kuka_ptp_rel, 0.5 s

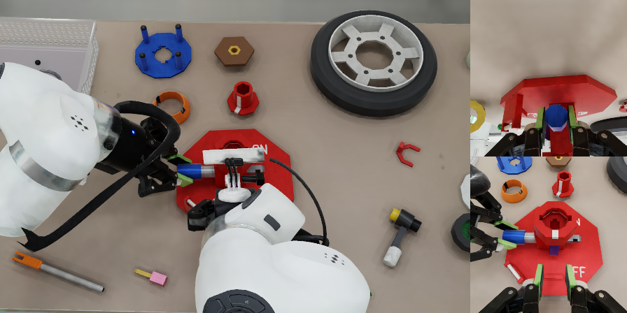R joints -16 -38 80 -150 -9 163 75, 322 3 102, 70 4 -71, 6 -100 1, 28. L joints -22 -6 -9 -148 -72 148 -61, 390 91 53, 5 -61 -79, 100 6 2, 27. Camera -13 -8 861, 47 2 -88, 2 -100 -1

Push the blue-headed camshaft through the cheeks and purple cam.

R: PTP_REL {A1 -0.10, A2 -0.05, A3 0.09, A4 0.07, A5 0.09, A6 0.00, A7 -0.06}
R: GRIP(28.8)
L: PTP_REL {A1 -0.26, A2 0.17, A3 0.01, A4 0.23, A5 0.01, A6 0.17, A7 -0.23}
L: GRIP(0.0)
